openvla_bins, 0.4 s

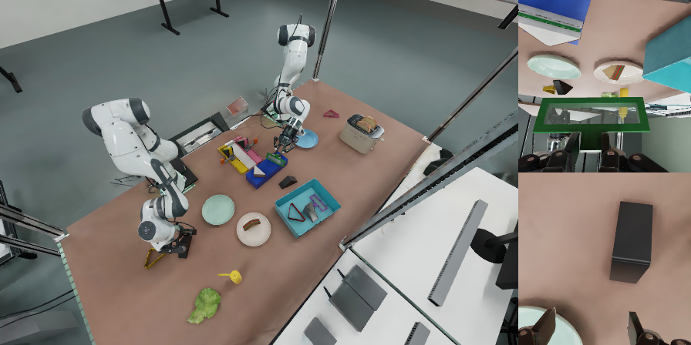R -384 320 1084, 9 30 95, -100 6 7, 69. L 112 -109 1197, -48 87 -10, 87 46 -17, 22. Camera 1204, 0 -55 -83

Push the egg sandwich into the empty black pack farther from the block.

111 144 126 123 123 140 212 128 128 128 128 128 128 1
